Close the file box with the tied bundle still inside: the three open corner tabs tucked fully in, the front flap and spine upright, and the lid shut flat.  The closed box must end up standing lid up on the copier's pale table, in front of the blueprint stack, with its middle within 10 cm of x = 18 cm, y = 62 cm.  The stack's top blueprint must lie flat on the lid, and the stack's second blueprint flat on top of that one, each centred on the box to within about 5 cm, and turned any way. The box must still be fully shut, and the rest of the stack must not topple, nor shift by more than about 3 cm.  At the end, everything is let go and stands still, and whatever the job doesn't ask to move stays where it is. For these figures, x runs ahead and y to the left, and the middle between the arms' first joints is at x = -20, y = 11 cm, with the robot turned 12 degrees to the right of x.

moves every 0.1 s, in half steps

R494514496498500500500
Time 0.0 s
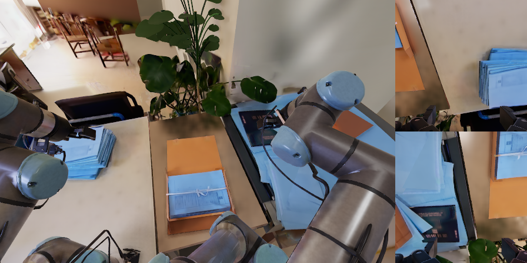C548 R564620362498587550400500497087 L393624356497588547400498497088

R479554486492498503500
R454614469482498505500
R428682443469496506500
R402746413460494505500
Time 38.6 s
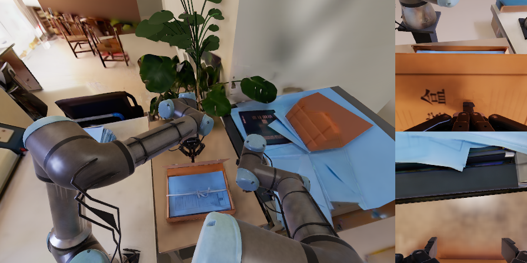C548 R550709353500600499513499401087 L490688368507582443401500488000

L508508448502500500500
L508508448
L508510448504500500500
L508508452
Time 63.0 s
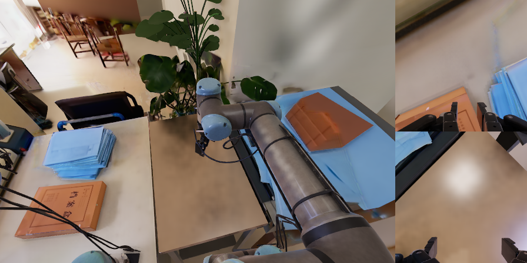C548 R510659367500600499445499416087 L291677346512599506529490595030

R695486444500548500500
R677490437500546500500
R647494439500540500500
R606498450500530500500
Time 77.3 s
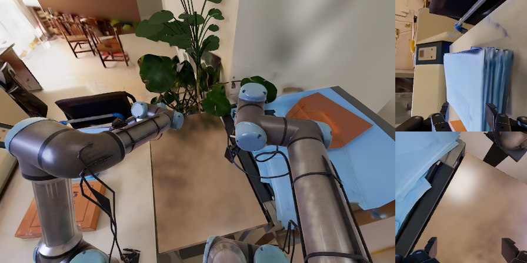C548 R538657357500600499426499433087 L382680412410542491541590512054

L516502505502504506500
L508502503
L504504500
hold
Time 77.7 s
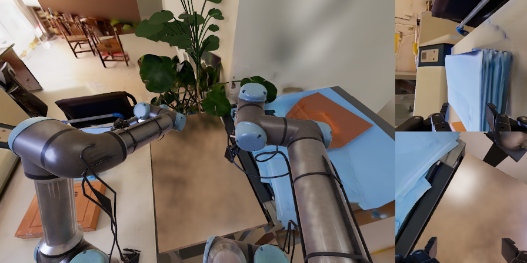C548 R538657357500600499426499433087 L383680412409540493539591511054

hold
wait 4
L496510500500500504500
L492520497499500508500
L488530497499500512500
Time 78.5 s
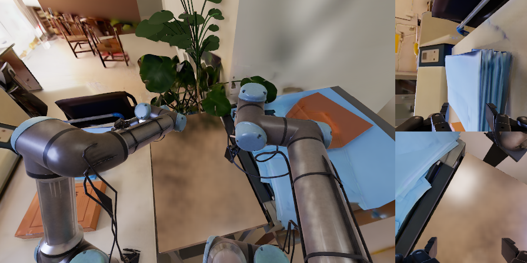C548 R538657357500600499426499433087 L383682413408539493538592512054

L484538495499500516500
L484542495499500516500
L482544495499500518500
L482546495499500518500
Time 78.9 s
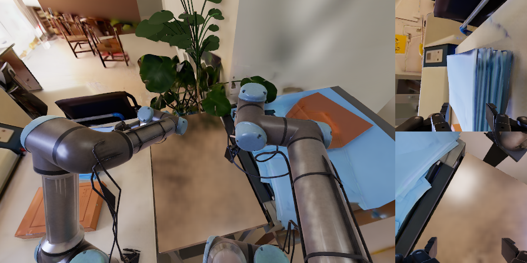C548 R538657357500600499426499433087 L381686412406533493532594511054

L482546495499500518500
L482546493499500518500
L482544493499500518500
L474534494497500516500
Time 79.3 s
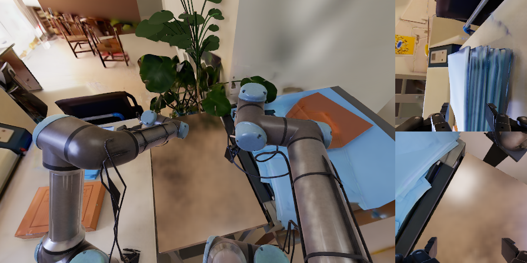C548 R538657357500600499426499433087 L380691412404527493526596511054

L466522493497498514500
L458512493497498512500
L452504494499498512500
L450500494499500512500
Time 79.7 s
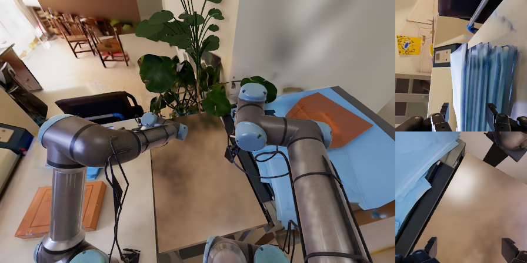C548 R538657357500600499426499433087 L375694411402520492520598510054

L448498494499500512500
L448496494499500512500
L448498494499500512500
L460498495499498510460
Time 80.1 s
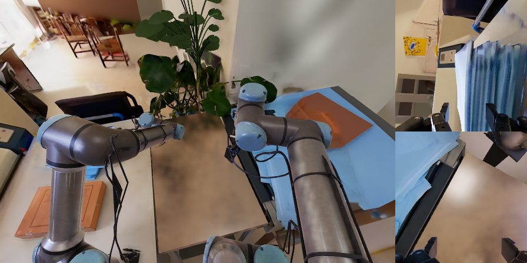C548 R538657357500600499426499433087 L369693411402516492515598510054

L472500496500498506460
L484500497500498504460
L490500497
L494500498500500500461
